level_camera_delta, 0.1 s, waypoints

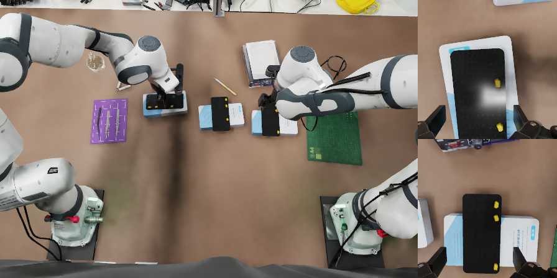R 267 1011 524, 0 100 0, 100 0 -2, 88. L -189 1065 603, -1 100 -1, -1 -1 -100, 88. Camera 1118, 0 93 36, 100 0 0

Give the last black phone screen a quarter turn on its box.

R500501501499501500501 L497505502500496499499
